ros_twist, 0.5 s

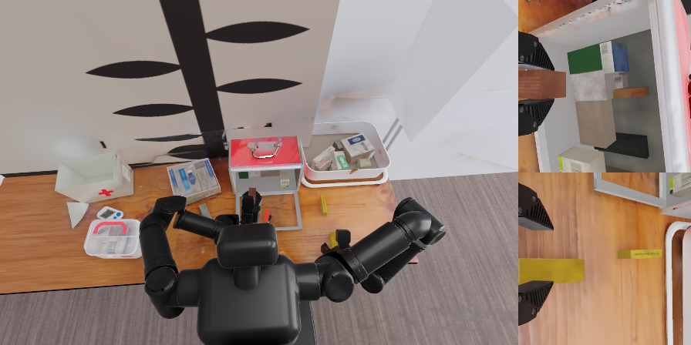R 206 -355 85, 56 -2 -83, -5 -100 0, 63. L 470 -14 107, 86 -6 -51, -12 -99 -8, 34. Camera -146 -41 1357, 51 -1 -86, -6 -100 -2

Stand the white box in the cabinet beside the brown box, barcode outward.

right_twist: {linear: {x: -0.042, y: -0.028, z: -0.003}, angular: {x: 0.01, y: 0.09, z: 0.00}}
right_gripper: {position: 0.064}
left_twist: {linear: {x: 0.027, y: -0.043, z: -0.018}, angular: {x: -0.14, y: -0.13, z: 0.14}}
left_gripper: {position: 0.028}
